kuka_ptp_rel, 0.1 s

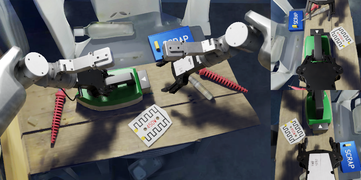R joints 79 44 -105 -74 52 4 49, 479 -97 132, 5 71 -70, 100 -6 1, 69. L joints -92 33 121 -71 -66 1 -47, 487 53 151, 2 -70 -71, -100 -2 0, 22. Camera 124 68 1119, 32 -7 -95, -22 -97 0

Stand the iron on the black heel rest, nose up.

R: PTP_REL {A1 -0.25, A2 2.66, A3 0.43, A4 -2.01, A5 1.12, A6 -0.93, A7 -0.31}
R: GRIP(69.7)
L: PTP_REL {A1 -1.04, A2 0.42, A3 -0.29, A4 -0.77, A5 -0.20, A6 0.79, A7 -0.39}
L: GRIP(0.0)
